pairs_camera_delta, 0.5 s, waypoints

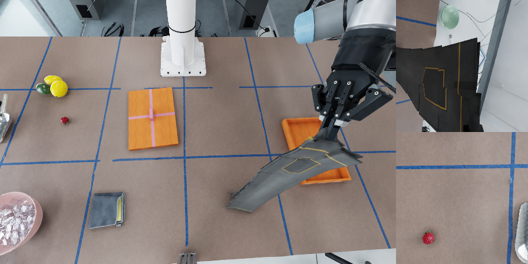R -763 -96 675, 7 37 93, -100 6 5, 88. L 254 -2 358, -22 94 25, 25 30 -92, 12. Camera 825, 4 -42 -91

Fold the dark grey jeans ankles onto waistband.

R: position x=+0 y=+0 z=+0 | L: position x=+0 y=+9 z=-47 rotation rx=-1.3 ry=-2.3 rz=-2.5 grip=-12
